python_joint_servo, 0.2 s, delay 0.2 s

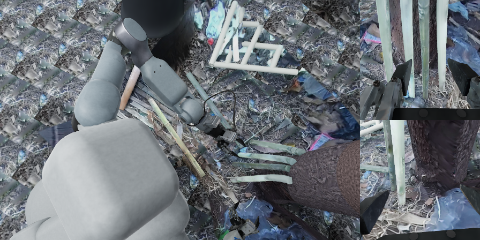R joints -121 50 41 115 32 -1 -7, 297 -312 221, 79 24 -56, 28 -96 -3, 101. L joints 6 -42 72 -112 -59 3 -10, 390 -90 308, 38 -80 -47, -89 -45 5, 53. Camera 108 -55 1352, 13 21 -97, 84 -54 0
right.servo_j([-2.116, 0.875, 0.723, 2.001, 0.564, -0.013, -0.123])
right.gripper.move(0.101)
left.servo_j([0.107, -0.738, 1.261, -1.950, -1.037, 0.059, -0.173])
left.gripper.move(0.053)

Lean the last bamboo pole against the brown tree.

finish()
